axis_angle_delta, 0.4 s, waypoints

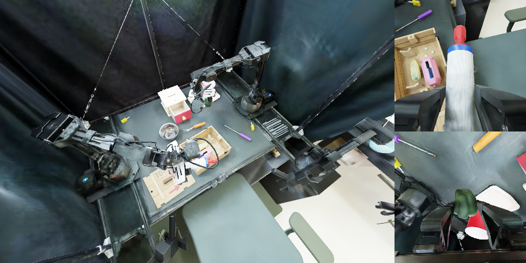R 84 -152 154, -6 -35 -93, 70 65 -29, 40. L -252 140 260, -15 -56 -82, -97 26 1, 39. Camera -434 216 837, 45 -26 -85, -50 -87 0

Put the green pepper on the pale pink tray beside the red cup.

right position: 11.6 -4.7 -6.0; rotation: -0.02 0.01 1.00 12.9; gripper: 0.0
left rotation: 0.93 -0.30 -0.22 0.1; gripper: 0.0
